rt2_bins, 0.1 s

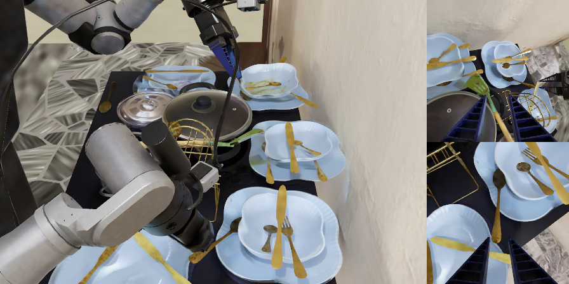R 391 -144 95, 29 38 -88, 79 -61 -1, 30. L 475 166 268, 44 -58 -68, -37 -81 45, 37. Camera 416 -605 692, 1 78 -62, 100 -1 0

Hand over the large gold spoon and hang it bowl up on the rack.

0 128 129 126 126 130 126 179 128 128 128 128 128 128 167
